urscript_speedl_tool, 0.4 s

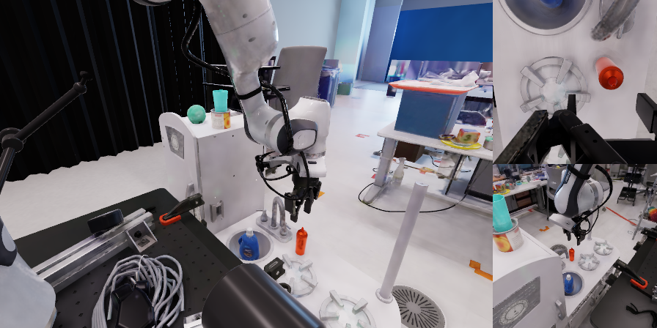R 164 455 604, -1 100 -2, 74 2 67, 62. Camera 619, 0 43 90, 100 0 0

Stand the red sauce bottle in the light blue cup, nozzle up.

speedl(in_tool([0.000, 0.001, 0.001, 0.00, 0.00, 0.00]), a=5)
rq_move(74)
